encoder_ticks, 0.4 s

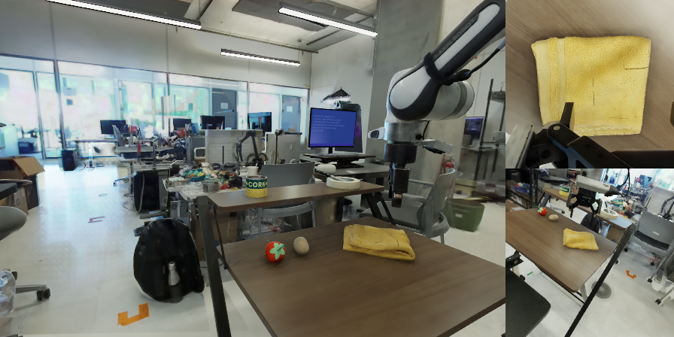R joints -13 46 6 -90 -7 136 -45, 690 -87 135, 0 0 -100, -67 74 0, 89. Camera 246 542 332, 90 -40 -16, -41 -91 2
1902,2570,2122,1019,1966,3594,1536,89

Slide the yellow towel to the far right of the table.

1905,2577,2120,1029,1965,3592,1539,89
